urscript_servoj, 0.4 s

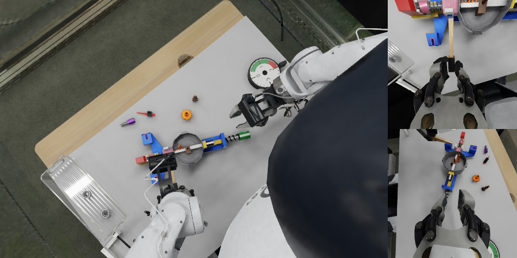R joints -43 -26 -4 -96 -59 -21 -11, 271 -133 118, 14 81 -57, 98 -17 0, 27. L joints 64 -50 -15 -113 51 43 -58, 228 116 89, 23 -11 -97, -45 -89 -1, 14. Camera 189 84 1082, 14 -12 -98, -63 -78 0
servoj([-0.7538, -0.4606, -0.0731, -1.6741, -1.0371, -0.3714, -0.1986]) # right
rq_move(199) # right
servoj([1.1195, -0.8662, -0.2557, -1.9699, 0.8825, 0.7427, -1.0078]) # left
rq_move(225) # left

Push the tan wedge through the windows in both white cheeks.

servoj([1.1458, -0.8819, -0.2710, -1.9215, 0.8639, 0.7303, -0.9584]) # left
rq_move(255) # left
